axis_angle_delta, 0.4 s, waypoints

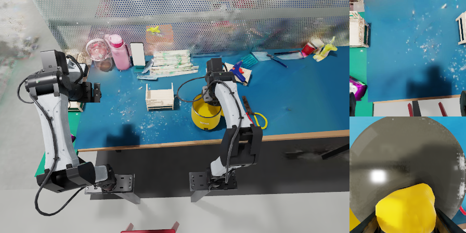R 338 -248 177, 33 -19 -92, 1 -98 21, 49. L 269 270 315, 47 0 -88, -2 -100 -1, 98. Camera -161 -34 940, 47 -3 -88, -3 -100 2

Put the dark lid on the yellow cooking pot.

right position: -1.3 -0.5 1.6; rotation: 0.11 -0.98 0.17 3.7; gripper: 0.7
